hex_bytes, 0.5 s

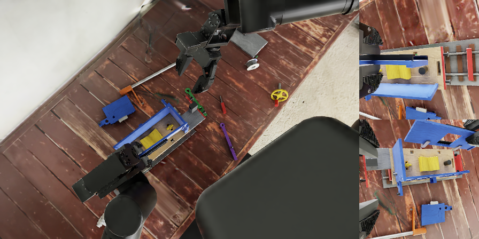R 21 726 327, -40 84 -35, -56 8 83, 70. L -113 729 89, 15 95 26, -58 -12 81, 15. Camera 953, 0 96 27, 100 0 0

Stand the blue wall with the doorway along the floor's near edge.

66F8067AA70D8057132678327BD8F49228056E6FFF
